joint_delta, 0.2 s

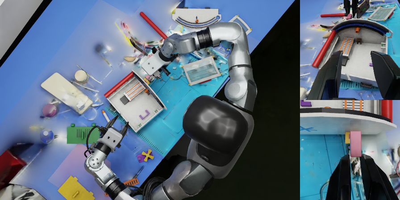R joints -71 -67 60 -11 46 42 42, 287 -108 94, 15 47 -87, 96 -29 1, 11. L joints -44 69 -38 13 -49 -16 -72, 274 108 153, 5 -93 -35, -98 2 -19, 35. Camera 130 154 1206, 10 -15 -98, -84 -55 0

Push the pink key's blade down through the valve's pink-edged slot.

R509508507505489489492489 L500500500500500500500501
